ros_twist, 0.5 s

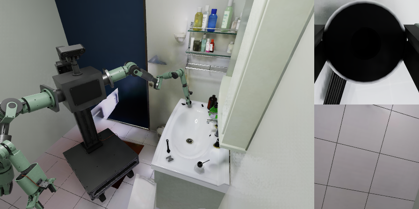R 507 -447 103, 29 3 -96, 63 -76 16, 75. L 456 806 62, 24 18 -95, 57 -82 -1, 49. Base. Camera 1149 -344 927, -58 59 -56, 71 70 0

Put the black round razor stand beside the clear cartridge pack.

right_twist: {linear: {x: 0.000, y: 0.000, z: 0.000}, angular: {x: 0.00, y: 0.00, z: 0.00}}
right_gripper: {position: 0.075}
left_twist: {linear: {x: 0.049, y: -0.077, z: 0.016}, angular: {x: -0.01, y: -0.01, z: -0.04}}
left_gripper: {position: 0.006}
cmd_vel: {linear: {x: 0.000, y: 0.000}, angular: {z: 0.002}}
